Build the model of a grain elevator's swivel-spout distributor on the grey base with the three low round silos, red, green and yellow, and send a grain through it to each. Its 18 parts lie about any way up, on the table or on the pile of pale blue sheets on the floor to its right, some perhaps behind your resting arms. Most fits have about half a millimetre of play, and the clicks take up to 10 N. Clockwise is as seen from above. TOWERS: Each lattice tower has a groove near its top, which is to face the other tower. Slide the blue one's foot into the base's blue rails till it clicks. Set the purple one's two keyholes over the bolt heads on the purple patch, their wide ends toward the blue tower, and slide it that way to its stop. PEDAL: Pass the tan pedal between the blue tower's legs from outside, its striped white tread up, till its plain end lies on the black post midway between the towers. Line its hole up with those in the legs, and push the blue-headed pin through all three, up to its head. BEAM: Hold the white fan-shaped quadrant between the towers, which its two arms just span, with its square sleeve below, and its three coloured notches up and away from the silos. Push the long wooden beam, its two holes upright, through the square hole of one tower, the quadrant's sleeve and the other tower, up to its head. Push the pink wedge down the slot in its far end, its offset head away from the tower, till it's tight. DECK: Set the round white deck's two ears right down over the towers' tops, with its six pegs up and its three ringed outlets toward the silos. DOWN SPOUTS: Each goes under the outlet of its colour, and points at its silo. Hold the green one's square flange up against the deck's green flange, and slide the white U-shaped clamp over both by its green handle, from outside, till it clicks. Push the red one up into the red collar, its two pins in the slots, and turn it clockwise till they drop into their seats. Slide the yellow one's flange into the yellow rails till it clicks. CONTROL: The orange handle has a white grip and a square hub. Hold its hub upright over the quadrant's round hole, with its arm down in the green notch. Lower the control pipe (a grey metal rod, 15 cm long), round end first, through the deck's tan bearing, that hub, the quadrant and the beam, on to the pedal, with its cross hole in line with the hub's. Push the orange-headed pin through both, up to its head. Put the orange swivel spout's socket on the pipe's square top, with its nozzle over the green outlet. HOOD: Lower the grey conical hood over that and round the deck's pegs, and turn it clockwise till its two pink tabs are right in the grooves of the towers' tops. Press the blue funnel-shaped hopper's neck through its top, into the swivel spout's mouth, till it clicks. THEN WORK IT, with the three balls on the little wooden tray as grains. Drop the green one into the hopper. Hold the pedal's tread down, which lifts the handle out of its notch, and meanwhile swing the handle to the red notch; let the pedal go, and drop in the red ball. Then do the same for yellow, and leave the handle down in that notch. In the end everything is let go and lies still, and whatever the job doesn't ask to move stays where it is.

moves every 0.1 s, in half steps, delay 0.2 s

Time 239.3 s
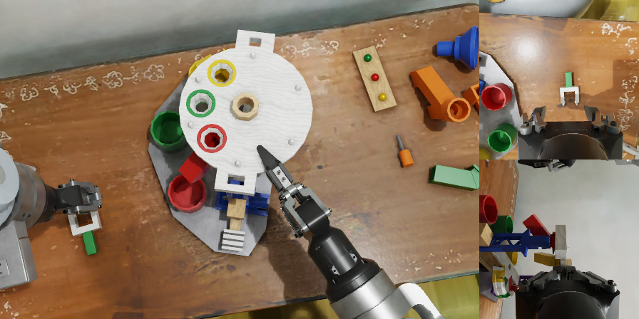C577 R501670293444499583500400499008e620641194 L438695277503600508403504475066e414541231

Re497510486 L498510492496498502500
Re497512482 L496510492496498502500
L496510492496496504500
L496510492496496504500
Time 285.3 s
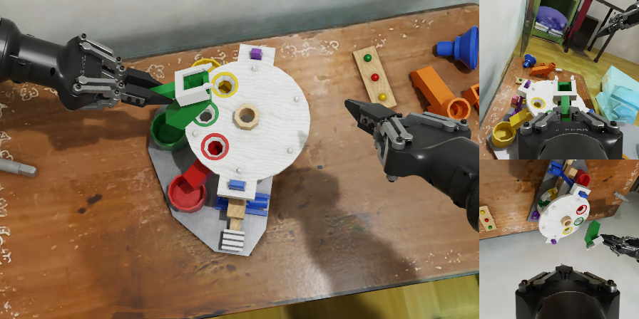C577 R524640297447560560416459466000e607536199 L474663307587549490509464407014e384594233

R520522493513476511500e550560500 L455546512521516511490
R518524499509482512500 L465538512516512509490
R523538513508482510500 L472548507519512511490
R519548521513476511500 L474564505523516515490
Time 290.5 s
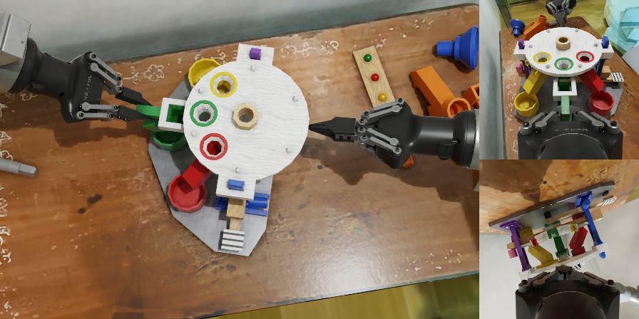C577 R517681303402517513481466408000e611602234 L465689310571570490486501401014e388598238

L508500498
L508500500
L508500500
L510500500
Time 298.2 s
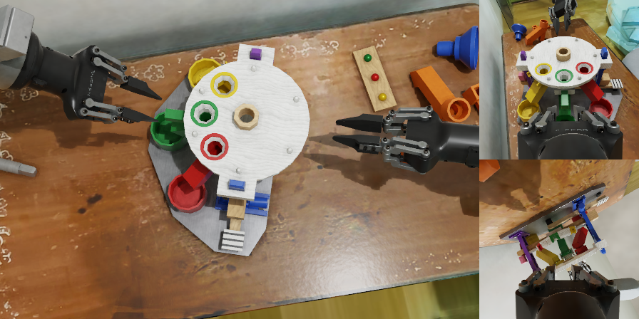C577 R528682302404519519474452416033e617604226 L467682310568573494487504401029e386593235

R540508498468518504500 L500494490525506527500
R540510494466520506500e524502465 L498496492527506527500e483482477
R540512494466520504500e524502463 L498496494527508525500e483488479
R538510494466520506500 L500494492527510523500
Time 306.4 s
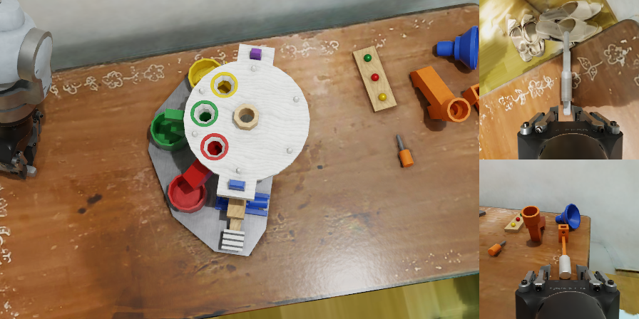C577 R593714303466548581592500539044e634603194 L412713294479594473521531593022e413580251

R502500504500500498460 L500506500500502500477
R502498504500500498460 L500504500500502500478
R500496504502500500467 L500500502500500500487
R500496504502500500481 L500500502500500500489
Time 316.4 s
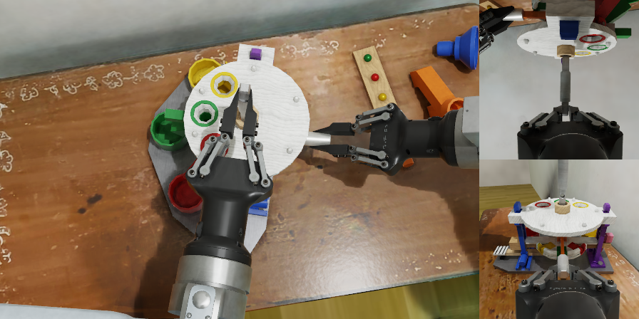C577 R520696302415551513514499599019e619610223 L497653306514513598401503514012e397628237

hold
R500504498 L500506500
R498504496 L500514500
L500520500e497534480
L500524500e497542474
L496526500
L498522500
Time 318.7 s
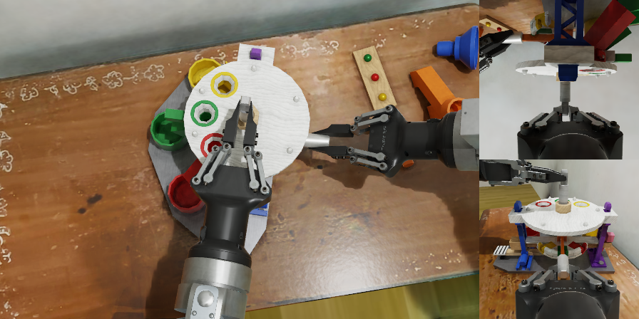C577 R520696301415551513515499599019e619610223 L497664306514512598401503514012e396648222

L500510498
L500508498
L500508498
L500508498
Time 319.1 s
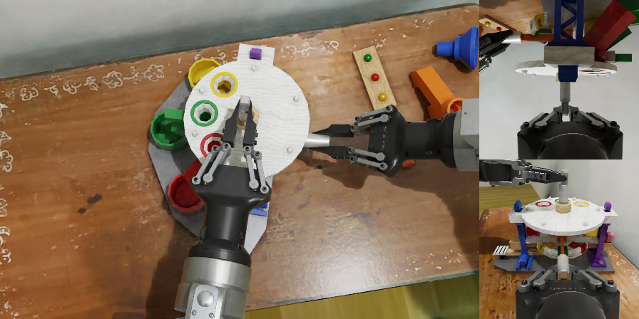C577 R520696301415551513515499599019e619610223 L497665307514512598401503514012e396650221

L500508498
L500508498
L500508498
L500508498
L500508498
L500506498
L500506498
L500504500
L498500500
L500500500500500500514
L500500500502500500513e500510490
L500500500502500500511e500510490
L500492502
L500488502
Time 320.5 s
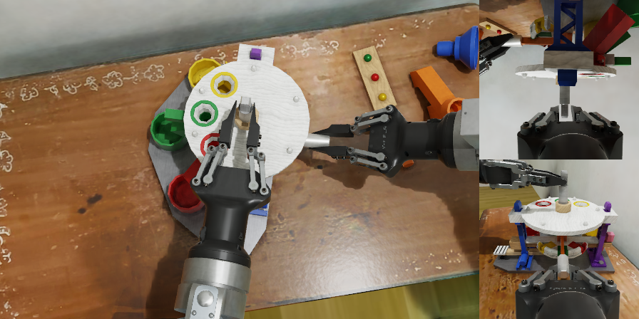C577 R520696301415551513515499599019e619610223 L497666306514513598401503514022e396650220

L500490502
L502492500
L500492500
L500492500
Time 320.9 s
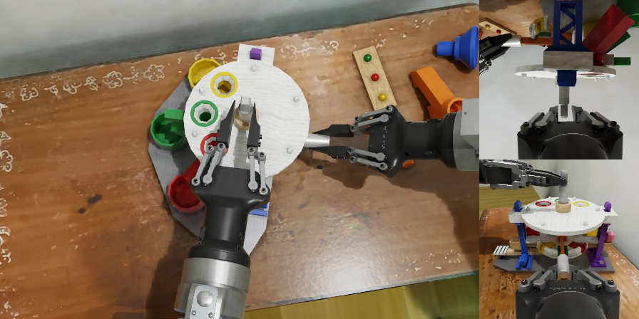C577 R520696301415551513515499599019e619610223 L497666306514512598401503514023e396651219

L500492500
L500494502
L500494502
L500494502
L500494502
L500494500
L500496500
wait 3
R502500502
hold
R502498502
R502498504
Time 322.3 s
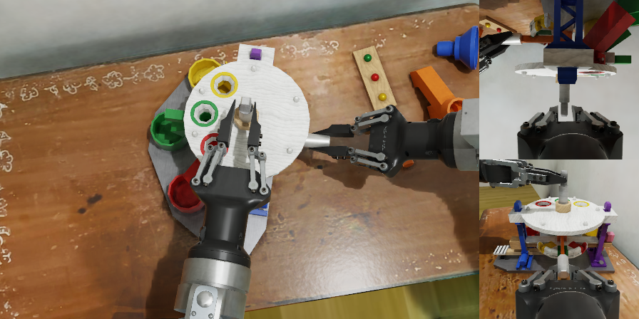C577 R520696301415551513515499599019e619610223 L497665306514512598401503514023e396651219

hold
hold
R500500502
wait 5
R500498502
R500498504
hold
R500500504
hold
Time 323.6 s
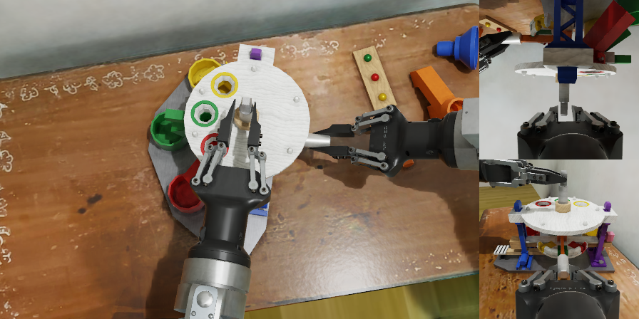C577 R520696301415551513514500599019e619610223 L497665306514512598401503514023e396651220

hold
hold
hold
R500498502500500500515
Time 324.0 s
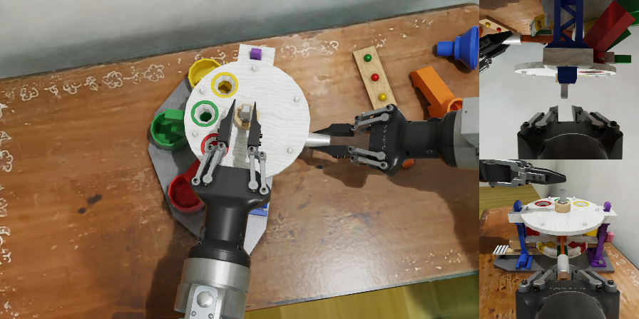C577 R520696302415551513514499599019e618610224 L497665306514512598401503514023e396651220

R500498502502500500515
R500498502502500500513
R498498500500500500505
hold
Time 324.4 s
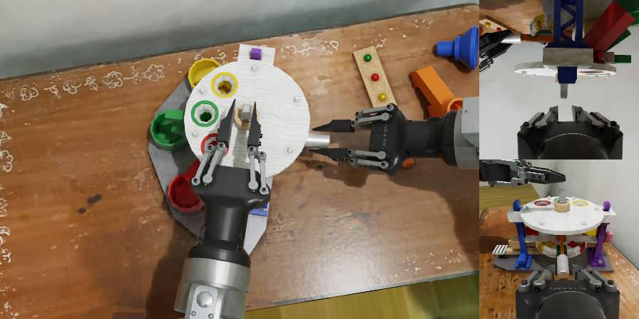C577 R520697302415551513514499599030e618610224 L497665306514512598401503514023e396651220

hold
R498496500
R522482495
R548468492
R554472497502510502500
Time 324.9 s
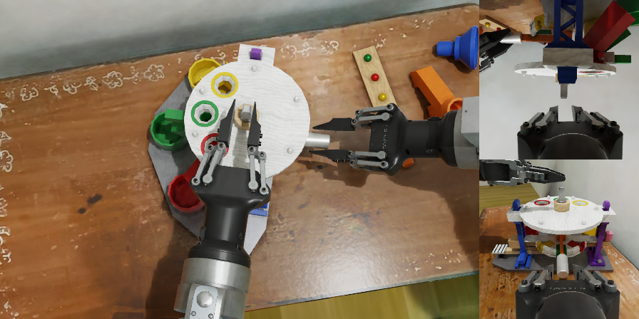C577 R521696301415551513514499599033e619610223 L497665306514512598401503514023e396651220

R538484498504520504500
R522502491504530504500
R515514485502536504500
R515520477500536506500
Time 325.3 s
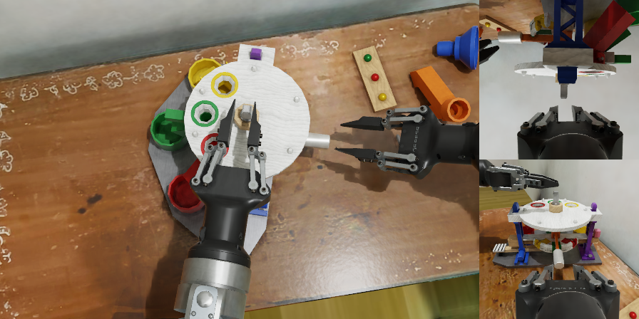C577 R530693302416550523525497597033e624607215 L497665306514512598401503514023e396651220

R517520477500536506500e525512439
R521522477500538506500e521514441
R521518477502538506500
R525518475502536506500
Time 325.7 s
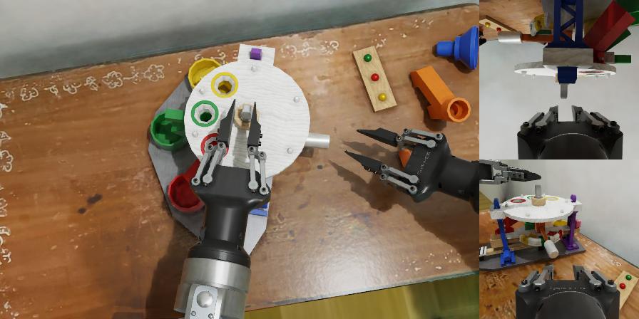C577 R535696301425547546551496586033e630608204 L497665306514512598401503514023e396651220

R527520475502536506500
R533522470500538506500
R532522466500536506500
R536522466500536506500
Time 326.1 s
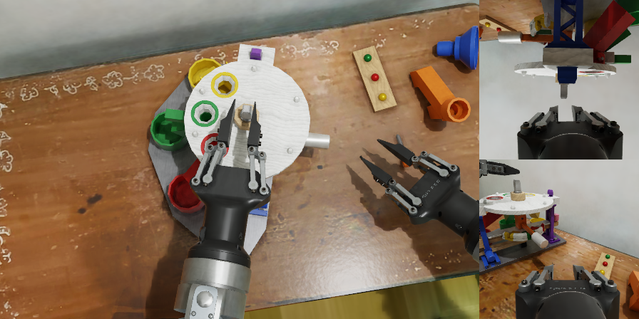C577 R542700299439542567573496568033e632609196 L497665306514512598401503514023e396651220

R538524464500538504500
R536524462500534504500
R528520465500528506500
R523516471500522504500e499522488
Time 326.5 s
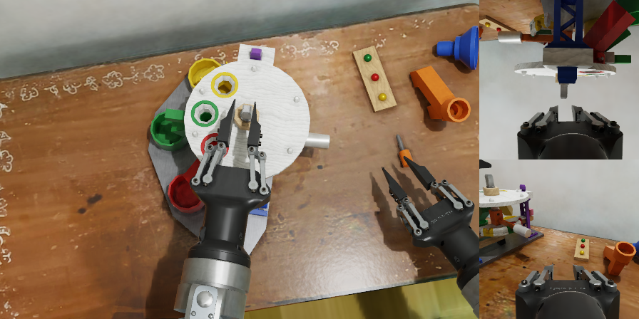C577 R551703294459539582589497546033e633611192 L497665306514512598401503514023e396651220

R515512475500518502500e497520488
R513508481500514504500
R507506486500510504500
R510504490502510502500
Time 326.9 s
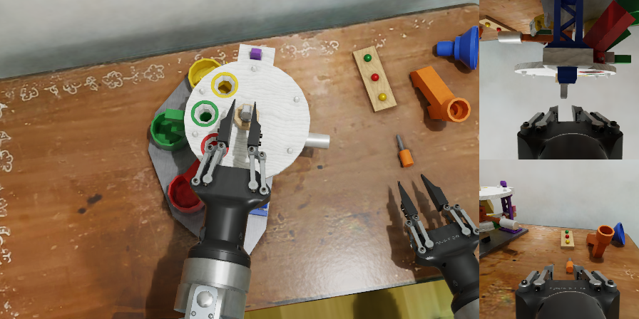C577 R556706289472538588595498531033e633614191 L497665306514512598401503514023e396651220

R506504490502508502500
R505506488500508502500
R507504488500508502500
R504502490500506502500
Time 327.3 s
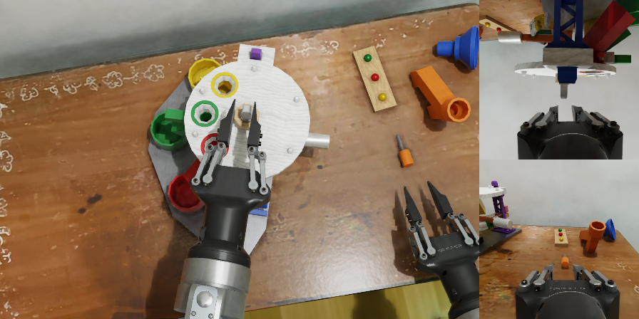C577 R559707288478537590597499524033e632616191 L497665306514512598401503514023e396651220

R500502494
R496500496
R496498498
hold
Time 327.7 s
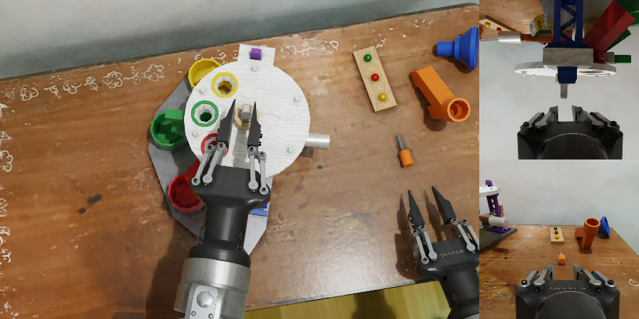C577 R560708286481537591598500520033e632617191 L497665306514512598401503514023e396651220

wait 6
R495510524
R492518542498498498500
R492516550
R498510544
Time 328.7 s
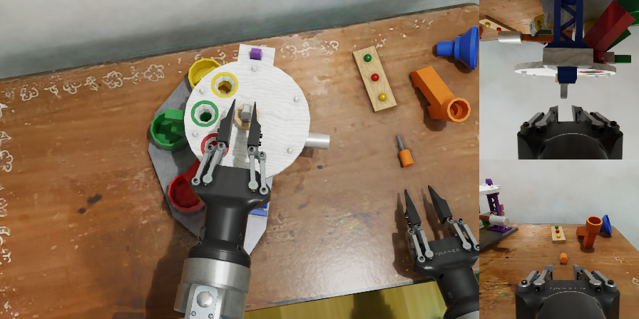C577 R559710288481538591598500521033e631618192 L497665306514512598401503514023e396651220

R498510536
R499508530e494518502
R499504526e496516498
R501504514
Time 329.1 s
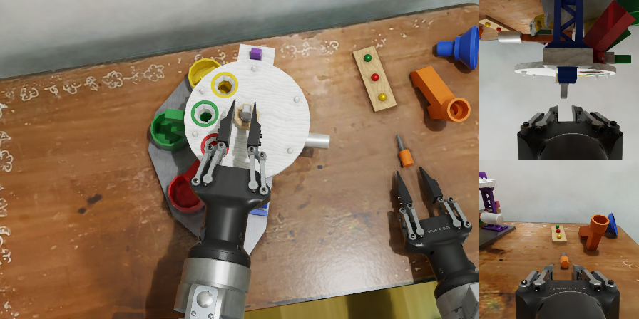C577 R557712295480538590598500522033e629621196 L497665306514512598401503514023e396651220

R500506510
R501506512
R501506516
R499506518
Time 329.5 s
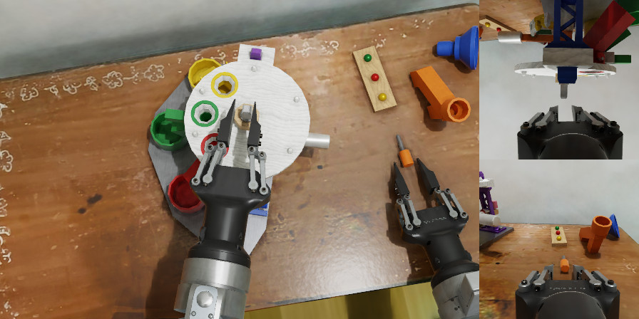C577 R557713298480538591598500521033e628623196 L497665306514512598401503514023e396651220

R501502516
R500500510502498500466
R502498508502498500466
R504498506500500500477
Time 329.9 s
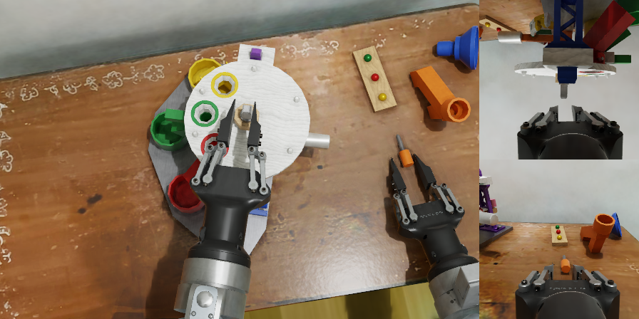C577 R556714300480538590598500522028e628625198 L497665306514512598401503514023e396651220

R504500504500500500486
R502498504500500498486
R502498504500500498486
R504498502
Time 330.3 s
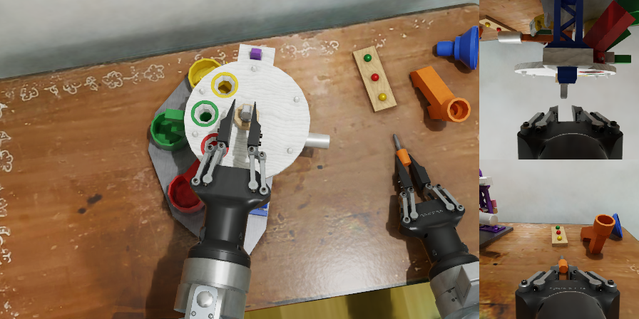C577 R556714300479537590597500522015e628625198 L497665306514512598401503514023e396651220

R504498502
R502498502
R502500502
R504500502
R504498502
R504498502
R504500502
R504500502
R504498502
R504498502
R504500502
R502500502
R502470502 L500508502
R504442502 L502518502500500502500
R498432504504488504490 L502524502502500504500
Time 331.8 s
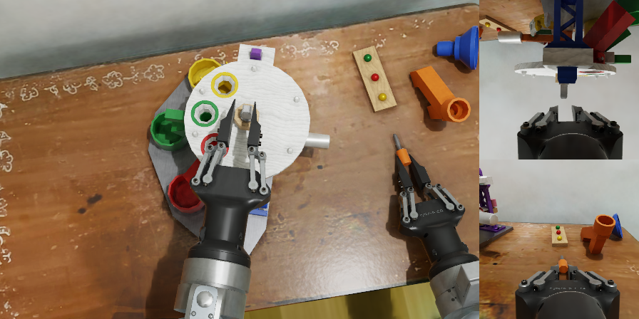C577 R556714300480538590597499523015e628624197 L497665306514511598401503514023e396651219

R490438504506472506490 L504526502e509524480
R492452502506466504490 L504528502500500504500e509528476
R494454502506466504490 L500528502
R488460501506466504490 L500516502
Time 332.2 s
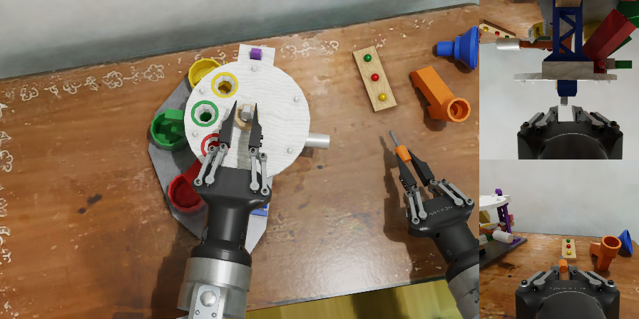C577 R553703299466536587593502536015e631616193 L497669307514510598401501514023e397653218

R486462503508468504490 L500506502
R480468503508466504490 Le505514486
R476470501506466504490 Le505518482
R476474505506466504490e496512504
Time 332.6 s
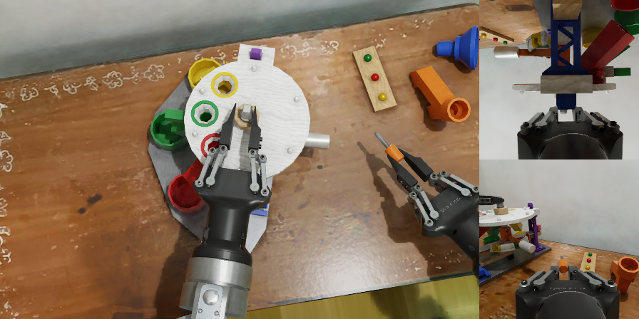C577 R547696297442531576580503560015e633612190 L497671307514510599401500514023e398655216

R468476506508466504490e493520512
R466484506506466504490
R462486504506466504490
R463484514508466504490 Le505512486
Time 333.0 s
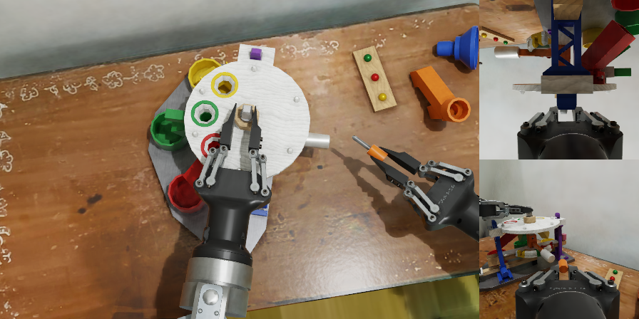C577 R540691296423526559562503579015e632614192 L497671307513511599401500513023e398657214

R463488516506466506490 Le505514484
R461490522506466506490
R461492524508466504490
R456496534506474502490e457548556
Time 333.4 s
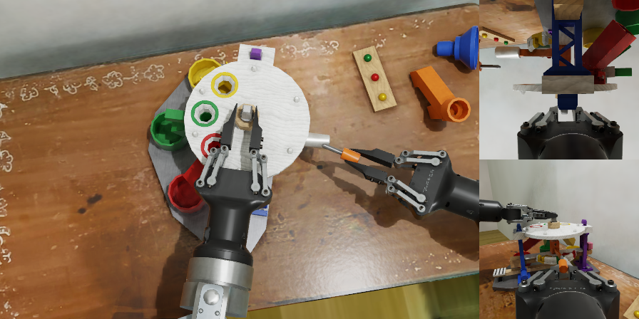C577 R530689295409521537538502592015e628619201 L497671307514511598401500514023e398658212

R456500540502482500490e456546548
R465502530500490502490
R473504521502494500490 Le503512488
R477504517502494500490 Le505512486
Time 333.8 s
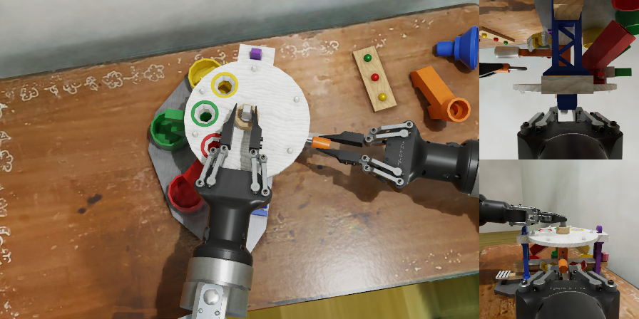C577 R520689299404519521521500598015e620627212 L497671307514511599401500514023e399659211

R475500515
R483500515500496500490
R492500510
R494500508
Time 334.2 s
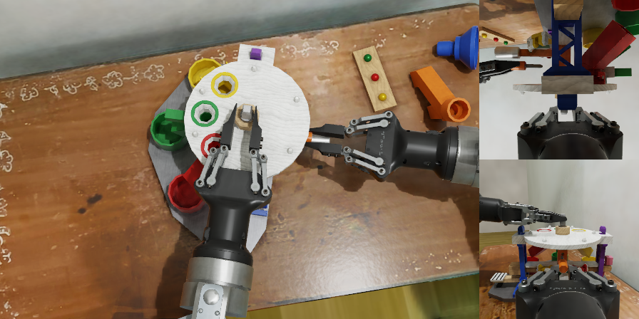C577 R515690302403518517517500599015e616630217 L497671307514511599401500514023e399660210

R492500506
R490500506
R490500504 Le504510490
R490502504e496510498 Le505510488
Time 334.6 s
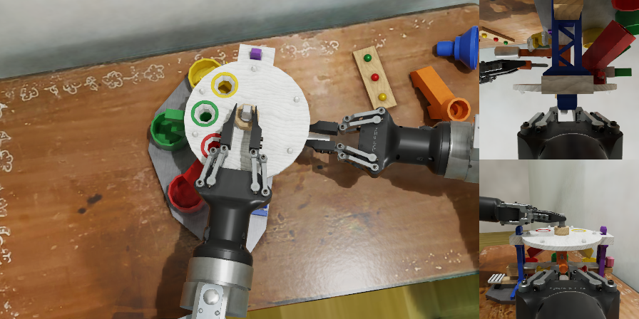C577 R513691303403518516516500599015e614631218 L497671307514511599401500514023e399660210

R490502504e496512498
R492498504
hold
R502500502
